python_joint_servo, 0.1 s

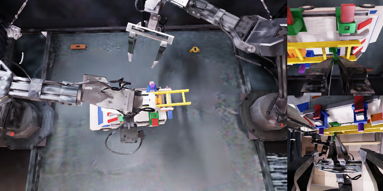R joints -37 35 -33 51 101 75, 143 17 219, -74 28 -61, -33 -94 -3, 68. L joints -5 12 -2 17 84 79, 28 63 175, 30 5 -95, -4 100 4, 6. Camera -188 29 822, 34 -2 -94, -3 -100 1
right.servo_j([-0.653, 0.611, -0.572, 0.889, 1.756, 1.316])
right.gripper.move(0.068)
left.servo_j([-0.093, 0.208, -0.031, 0.289, 1.473, 1.388])
left.gripper.move(0.006)

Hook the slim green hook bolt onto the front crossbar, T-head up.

left.servo_j([-0.094, 0.195, -0.016, 0.286, 1.480, 1.386])
left.gripper.move(0.000)
